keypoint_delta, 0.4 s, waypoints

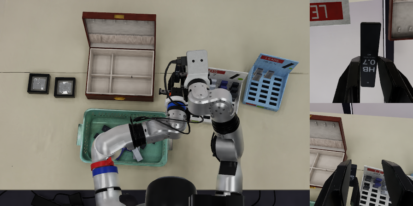R 96 1047 416, -8 55 83, 100 0 9, 38. L 66 1143 412, 6 31 95, -99 -6 9, 19. Camera 1367, 0 96 28, 100 0 0

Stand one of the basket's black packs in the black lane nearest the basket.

R482505512502511494511515488 L522496517505452508481449513
